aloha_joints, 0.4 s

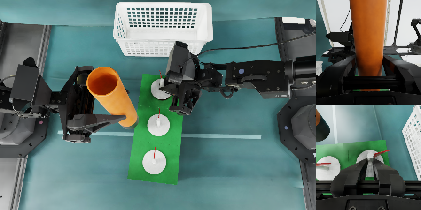R joints -10 3 32 -4 8 3, 89 1 135, 14 72 -68, 98 -18 1, 8. L joints -1 -23 61 1 -43 -1, -5 84 281, -3 -99 10, -100 3 2, 46. Camera -129 4 690, 29 2 -96, 2 -100 -1
[-0.024, -0.408, 1.070, 0.015, -0.756, -0.021, 0.68, -0.169, 0.048, 0.552, -0.068, 0.148, 0.060, 0.11]

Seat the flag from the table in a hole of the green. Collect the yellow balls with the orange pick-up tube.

[-0.034, -0.402, 1.067, 0.009, -0.771, -0.010, 0.00, -0.167, 0.043, 0.563, -0.052, 0.146, 0.045, 0.00]
